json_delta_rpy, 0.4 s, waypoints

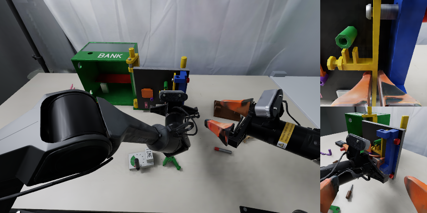R 256 -175 191, 67 70 -24, 72 -70 -3, 99. L 408 -63 108, 98 -4 -18, -5 -100 -1, 6. Camera -14 -12 481, 72 0 -70, 0 -100 0

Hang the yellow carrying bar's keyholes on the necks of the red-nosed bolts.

{"right": {"position": {"x": 0.0, "y": 0.0, "z": -0.1}, "rotation": {"roll": 0.1, "pitch": 0.0, "yaw": 0.0}}, "left": {"position": {"x": 0.1, "y": 3.0, "z": -7.8}, "rotation": {"roll": 0.4, "pitch": 1.5, "yaw": -0.1}, "grip": 0.00}}
